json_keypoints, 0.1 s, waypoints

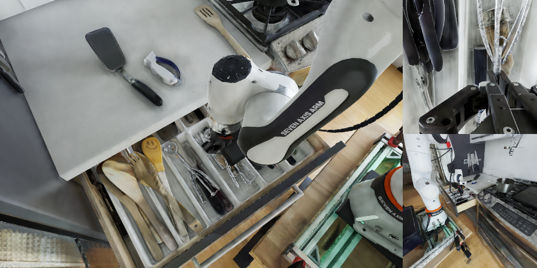R 391 189 -109, -3 1 -100, 13 99 0, 9. Camera 209 442 591, 33 -31 -89, -68 -73 0
{"arm": {"points": [394.8, 188.6, 11.2, 389.3, 175.0, -108.7, 393.2, 203.5, -108.7]}}

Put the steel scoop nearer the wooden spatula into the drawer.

{"arm": {"points": [394.8, 191.0, 11.0, 391.8, 181.2, -109.0, 394.6, 201.0, -109.0]}}
